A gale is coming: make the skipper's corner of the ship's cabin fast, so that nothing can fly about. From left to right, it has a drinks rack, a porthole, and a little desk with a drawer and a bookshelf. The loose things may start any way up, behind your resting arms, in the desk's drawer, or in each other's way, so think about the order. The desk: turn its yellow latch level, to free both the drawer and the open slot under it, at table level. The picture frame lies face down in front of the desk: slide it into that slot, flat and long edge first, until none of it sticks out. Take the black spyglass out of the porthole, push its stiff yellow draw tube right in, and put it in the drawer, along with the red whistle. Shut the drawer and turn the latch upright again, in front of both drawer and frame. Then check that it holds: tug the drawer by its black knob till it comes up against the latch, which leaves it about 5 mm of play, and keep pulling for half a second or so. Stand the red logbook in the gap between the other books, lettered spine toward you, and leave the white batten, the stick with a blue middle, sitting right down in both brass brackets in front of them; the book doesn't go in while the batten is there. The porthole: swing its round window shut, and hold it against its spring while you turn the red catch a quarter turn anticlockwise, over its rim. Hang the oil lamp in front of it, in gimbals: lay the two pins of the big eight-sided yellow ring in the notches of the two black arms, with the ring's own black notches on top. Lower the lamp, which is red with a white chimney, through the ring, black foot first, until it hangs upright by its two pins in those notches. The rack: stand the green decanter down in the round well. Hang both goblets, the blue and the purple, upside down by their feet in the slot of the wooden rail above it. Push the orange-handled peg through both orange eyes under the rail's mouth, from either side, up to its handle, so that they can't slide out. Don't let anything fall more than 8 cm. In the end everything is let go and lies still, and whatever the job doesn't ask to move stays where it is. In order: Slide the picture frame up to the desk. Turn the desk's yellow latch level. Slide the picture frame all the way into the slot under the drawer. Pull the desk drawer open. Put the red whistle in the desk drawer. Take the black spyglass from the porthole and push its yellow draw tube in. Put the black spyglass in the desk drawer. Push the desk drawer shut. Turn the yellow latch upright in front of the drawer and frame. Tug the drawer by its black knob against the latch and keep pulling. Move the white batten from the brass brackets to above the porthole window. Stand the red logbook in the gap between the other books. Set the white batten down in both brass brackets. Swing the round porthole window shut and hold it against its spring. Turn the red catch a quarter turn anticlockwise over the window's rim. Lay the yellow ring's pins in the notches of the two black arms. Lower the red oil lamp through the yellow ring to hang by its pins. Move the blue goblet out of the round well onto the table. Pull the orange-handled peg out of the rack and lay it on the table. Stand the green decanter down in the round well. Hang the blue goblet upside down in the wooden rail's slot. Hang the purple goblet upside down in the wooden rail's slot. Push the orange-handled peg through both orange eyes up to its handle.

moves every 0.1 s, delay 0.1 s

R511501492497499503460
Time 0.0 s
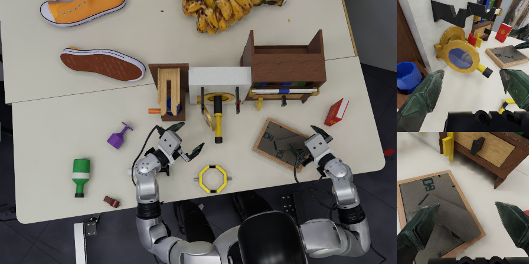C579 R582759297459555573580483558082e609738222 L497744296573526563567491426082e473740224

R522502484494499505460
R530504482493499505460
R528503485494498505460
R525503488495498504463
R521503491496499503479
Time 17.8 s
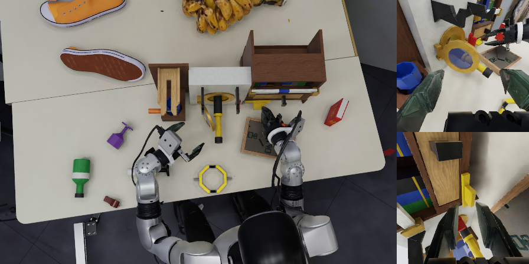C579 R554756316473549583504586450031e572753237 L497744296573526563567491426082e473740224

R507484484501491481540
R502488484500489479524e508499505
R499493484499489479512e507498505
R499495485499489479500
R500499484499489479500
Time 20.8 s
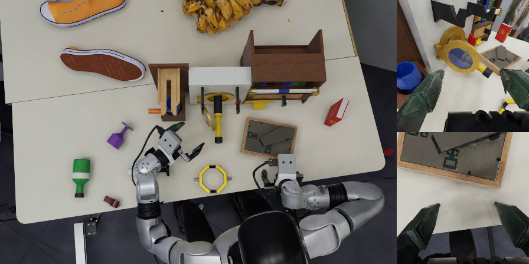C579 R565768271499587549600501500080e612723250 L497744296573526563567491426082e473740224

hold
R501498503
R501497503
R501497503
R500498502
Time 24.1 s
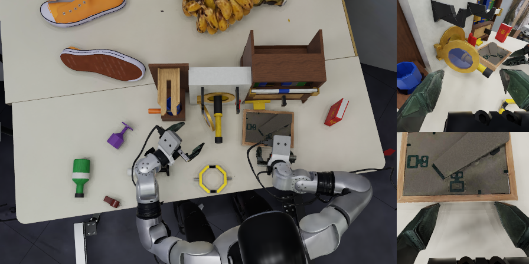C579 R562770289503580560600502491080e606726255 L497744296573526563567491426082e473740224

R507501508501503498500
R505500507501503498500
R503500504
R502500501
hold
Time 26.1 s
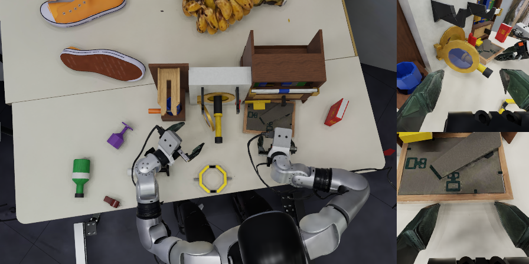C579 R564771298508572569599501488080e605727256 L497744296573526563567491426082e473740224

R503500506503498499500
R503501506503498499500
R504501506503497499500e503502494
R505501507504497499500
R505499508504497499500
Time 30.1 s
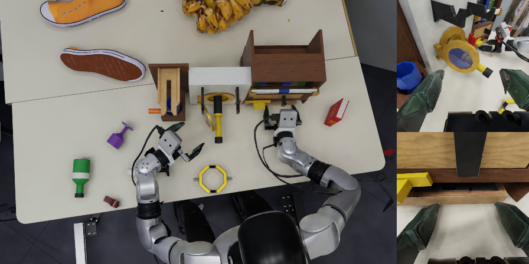C579 R569772325499539592600501501080e601732256 L497744296573526563567491426082e473740224

R500497508504500500500
R499497509504499499500
R499497510505499499500
R499497510505499499500
R500497508505500500500
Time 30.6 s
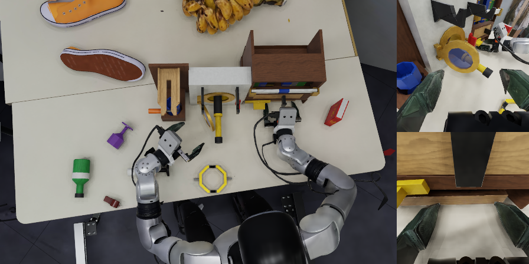C579 R569772328499534594600501501080e599734257 L497744296573526563567491426082e473740224

R500497506503500500500
R499497504
R499497502
R499497502
R498497501
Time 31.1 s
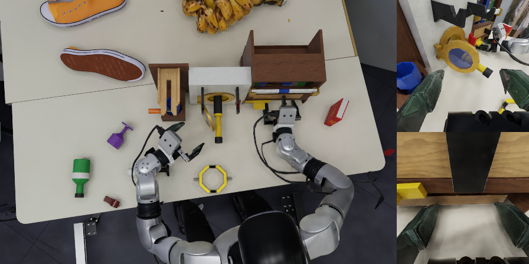C579 R569772329499532595600501500080e598734257 L497744296573526563567491426082e473740224

R499497501
R499497501
R499498501
R499498501
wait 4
R500499490
R499497480
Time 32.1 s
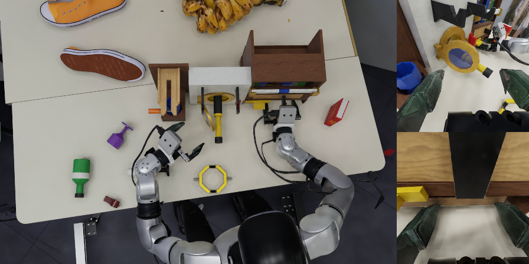C579 R569771329499531595600501501080e599734257 L497744296573526563567491426082e473740224

R498497469
R497498463
R495480467504497500460
R493462472509495500460
R491457481510497501469
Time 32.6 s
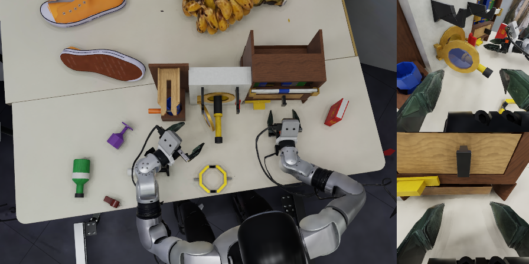C579 R570765318499527596600500501058e605731253 L497744296573526563567491426082e473740224

R492462487509500502488
R495479493505502502500
R499491497
R500500498
R500502498
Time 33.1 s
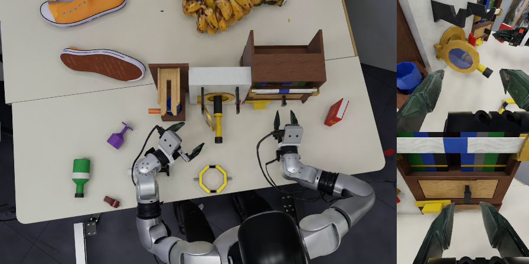C579 R568752315498516599600501501037e608727252 L497744296573526563567491426082e473740224

R500502498
R500502498
R500503499
R500503499
R500502499
hold
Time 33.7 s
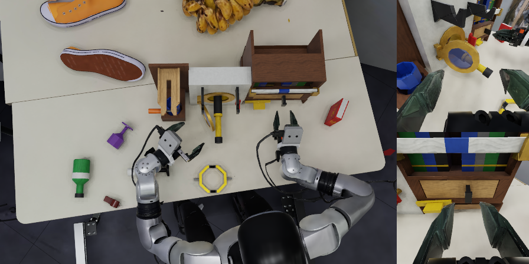C579 R568753314498516599600501502037e608728252 L497744296573526563567491426082e473740224

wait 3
R501503513
R502505525
R503505529499501500489
R504504526500501500489
R503502516500501500468
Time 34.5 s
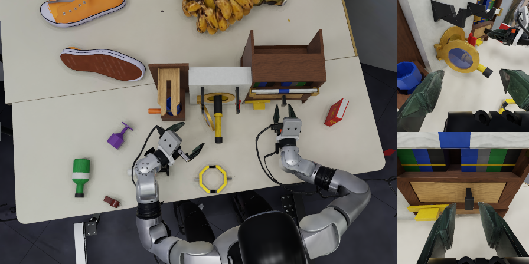C579 R568754321498517599600501502030e606729254 L497744296573526563567491426082e473740224

R503500508500501500473
R501497504500500501487
R500497503500500501489
R499497503500500500489
R499497503501500500489
R500497490
R500498476
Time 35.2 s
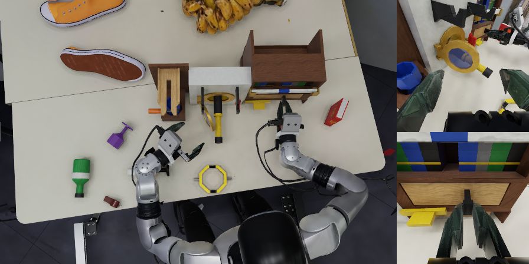C579 R569755323499517599600501501012e605729254 L497744296573526563567491426082e473740224

R499498464
R499498461
R499498474
R499498477
R499498477500499500490
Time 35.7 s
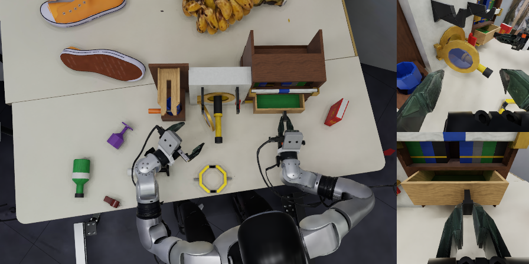C579 R569755310499517599600501501012e609729249 L497744296573526563567491426082e473740224

R499498475
R499498483
R499498486
R499499487
R499498487
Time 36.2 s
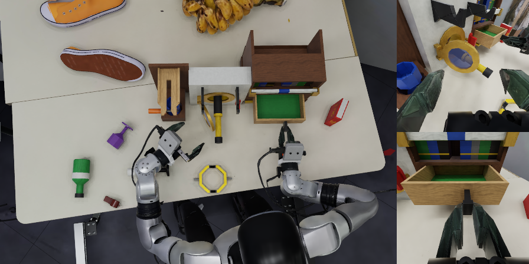C579 R569755302499517598600501501012e611729246 L497744296573526563567491426082e473740224

R499498489e503503490
R499499491e502503491
R499498493
R499498493
R499499491
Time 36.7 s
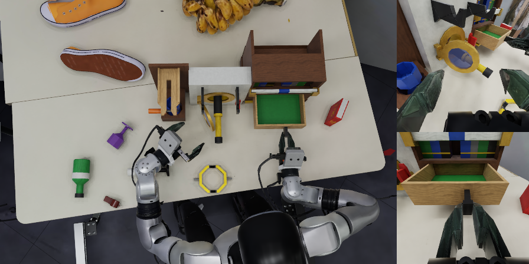C579 R569755298499517598600501501012e611730243 L497744296573526563567491426082e473740224

R499499492
R499499495
R499499497
R499499498500500500523
R499499498500500500523
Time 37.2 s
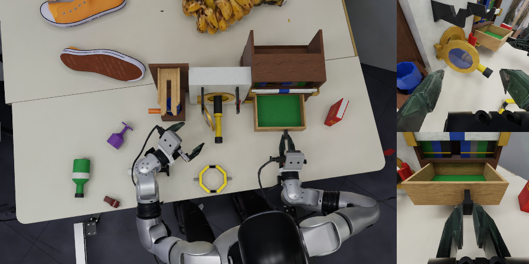C579 R569755296499517599600501501014e612730242 L497744296573526563567491426082e473740224

R499500498499499500517
hold
Re500502495
Re500503495
hold
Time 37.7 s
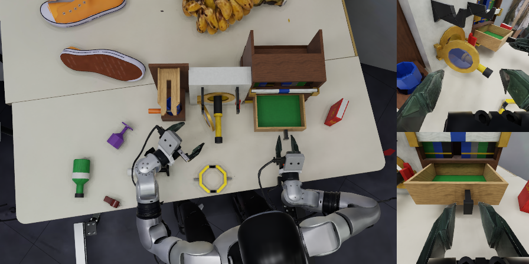C579 R569755296498517598600501502033e612730242 L497744296573526563567491426082e473740224

R500498501
R500500501
hold
hold
hold
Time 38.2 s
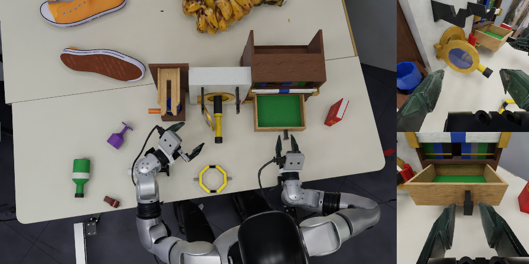C579 R569755296498517599600501502033e612730241 L497744296573526563567491426082e473740224

hold
hold
R501500492 L493500493499492499466
R501499485 L486500486498483498466
R499495479 L482498481498478497479
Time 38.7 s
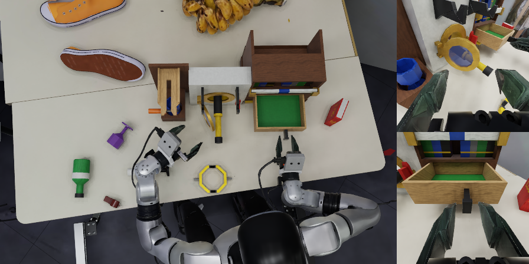C579 R569755295499518598600501501033e612730241 L495745294570527566570489430060e473741221

R498494478 L482494481500478497500
R498495485 L481495480499477498500
R498497493e501504488 L481497480499477498500
R498498498e500504489 L481499479498477499500
R498497500 L480501478497477499500
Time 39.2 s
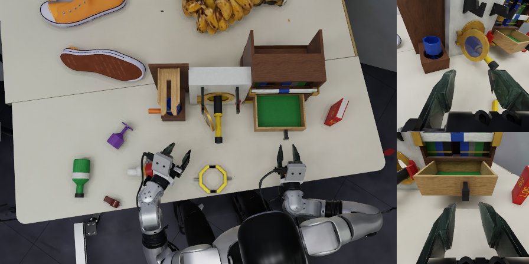C579 R570755288499518598600500501033e613730237 L488746283544528585590484459048e479746207

R498495501 L480502477497477500500
R498498499 L481504476496477500500
R498499499 L481505476496477501500
L482506476495478501500
Re500503492 L481507475495478501500
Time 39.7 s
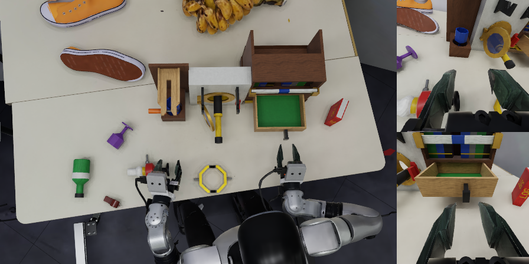C579 R569754289499517599600500501033e613731235 L479747273510532594598482495048e488749197

Re500504491 L482508475495478501500e510490470
L482510475494477500500
R500498502 L485508477496478499500
L486507479497478498500
L484507478497478499500
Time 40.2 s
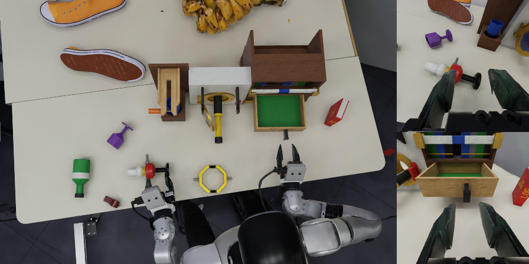C579 R569754289498517599600501501033e613732233 L471751261476540588594487531048e491744184

L483509478497477499500
L481511476496477499500
L480513476496477500500
Re500502493 L478514474494477501500
Re499503493 L477516474493476502500
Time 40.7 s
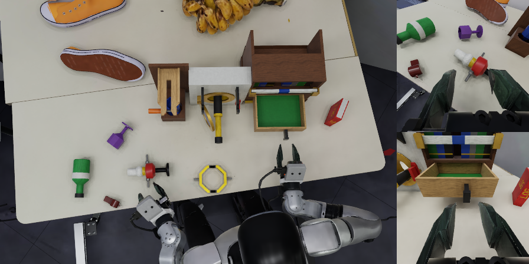C579 R569754289498517599600501501033e613732233 L464754252449544574578488561048e492738178

L476517474492477502500
L477518475492478501500
L479517478493481501500
L483515482494484501500e498502503
L484512485495488501500e495500502
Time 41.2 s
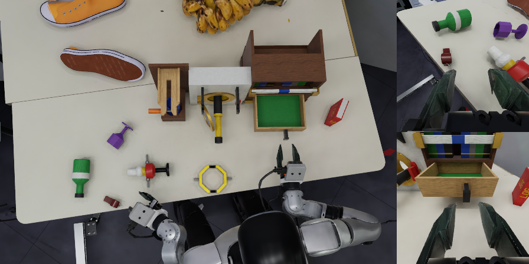C579 R569754289499517599600501501033e613733232 L456760244428548550555495584048e496743181

L488511489496491501500
L491511492497493499500
L492509492497494500500
L492507492497495500500
L493507492497495500500
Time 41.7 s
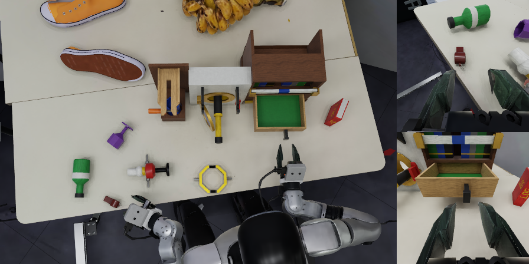C579 R569754289499517599600501501033e613733231 L451763241422549539544498590048e495744183

L493506493497495501500
L494507493497495500500
L496505494497497500500e497498499
Re499502495 L498503494e497497497
Re499502495 L500503496
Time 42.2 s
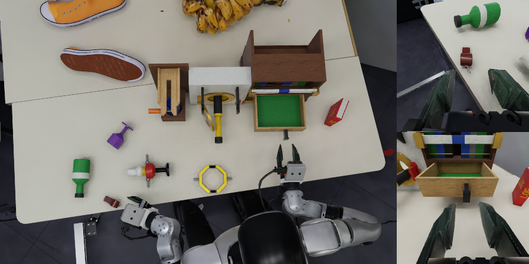C579 R569754288499517598600501501033e613733231 L448764240420549534539500592048e494745184

L502503497
L501503496
L501503496
L501502498
hold
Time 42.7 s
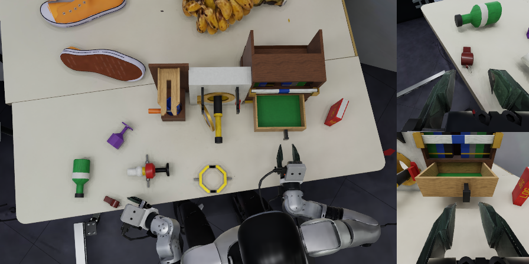C579 R569754289499517599600501501033e613733230 L448765240420550534539501592048e494744184

hold
hold
hold
hold
hold
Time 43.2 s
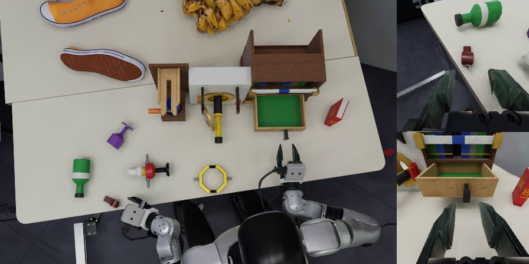C579 R569754289499517599600501501033e613733230 L448765240420550533539501592048e494744184

L500499499502500504500
L501499498503501507500
L501499499503501506500
L501498501502501503500
L500499502
hold
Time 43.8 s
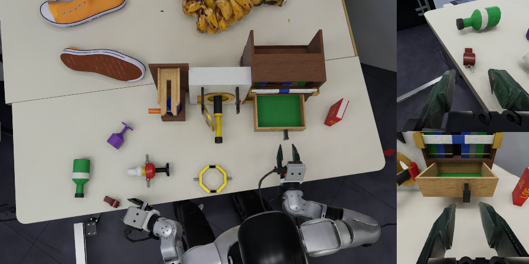C579 R569754289499517599600501501033e613733230 L448765239417544535539502592048e496744182

hold
L492504503500502501500
L484507506500504502500
L482508505500504502500
L484507505
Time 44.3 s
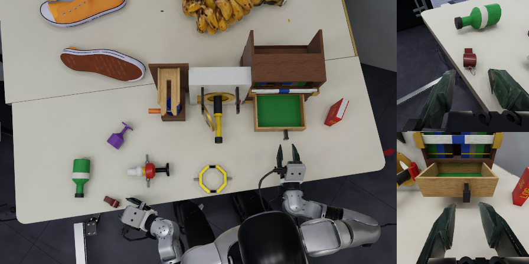C579 R569754289499517599600501501033e613733230 L446767240418544537542503590048e495744183

L486505504
L487504504501501501500
L490504503
L492503502
L492501503
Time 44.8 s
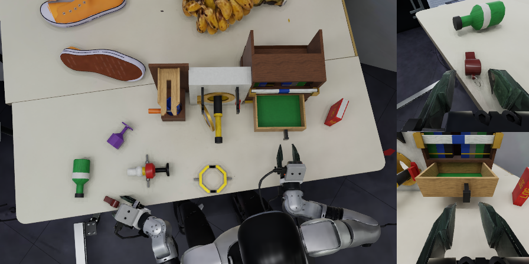C579 R569754289499517599600501501033e613733230 L441770241419543539545503589048e492744184

L492501503
L491501504
L492501503
L494500502
L497500501
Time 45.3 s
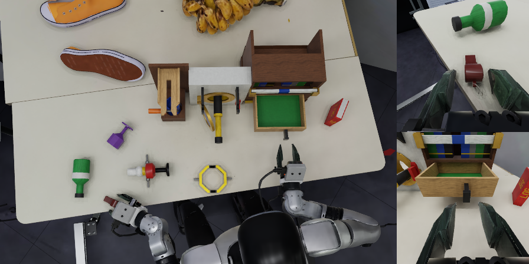C579 R569754289499517599600501501033e613733230 L438771242419543539545503589048e491745186

L498498501501500500460
L498498501501500500460
L498498501501500500474
L498498501501499500487
L499498500501499500487
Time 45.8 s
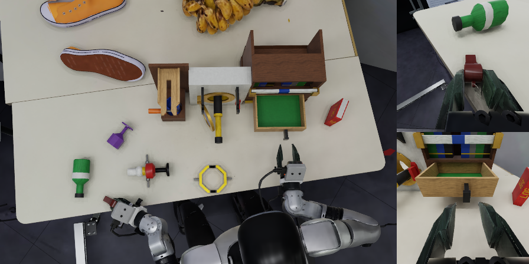C579 R569754289499517599600501501033e613733230 L438771243419543539545503589022e491745186

L499499500500500500487
hold
hold
hold
hold
